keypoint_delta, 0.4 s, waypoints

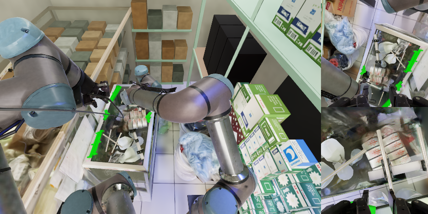R -105 842 749, 0 100 0, 30 0 95, 36. L -209 411 385, 13 92 38, -94 24 -26, 36. Camera 894, 1 75 66, 100 -1 0

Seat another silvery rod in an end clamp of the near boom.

R464503418476500524525501479 L500500500504499501496501499
